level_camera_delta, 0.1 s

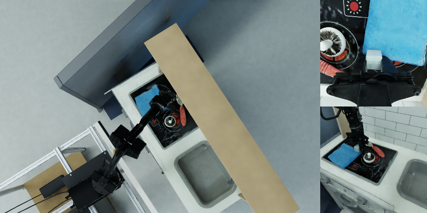R 28 1377 160, 1 100 1, -60 0 80, 25. Camera 1403, 0 99 11, 100 0 0

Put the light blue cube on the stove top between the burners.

R501494499500500500475
